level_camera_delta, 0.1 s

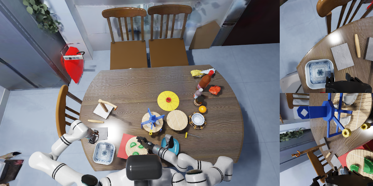R -25 1119 170, -74 48 47, 22 83 -51, 25. L -316 1132 183, 0 100 0, 28 0 96, 42. Camera 1302, -2 91 41, 100 2 0

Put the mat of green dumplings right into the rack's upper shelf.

R523502481516503508499 L500500500500500500501
